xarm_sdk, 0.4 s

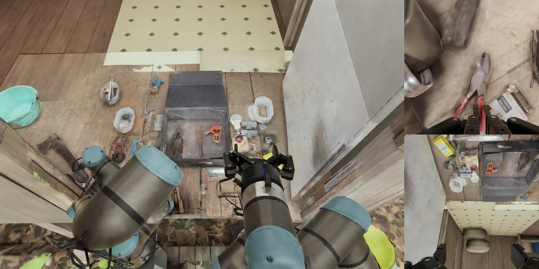R 146 -164 566, 86 -10 -50, 9 100 -5, 87. L 274 408 30, 7 19 -98, 85 -53 -4, 8. Camera -145 -39 1086, 54 1 -84, 0 -100 -1
right.set_servo_cartesian([146.0, -163.8, 566.1, -174.5, 60.0, 179.8])
right.set_gripper_position(847)
left.set_servo_cartesian([273.9, 408.1, 29.8, -177.6, -11.6, 57.6])
left.set_gripper_position(80)

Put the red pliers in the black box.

left.set_servo_cartesian([282.7, 360.3, 148.0, -177.6, -11.5, 56.0])
left.set_gripper_position(0)
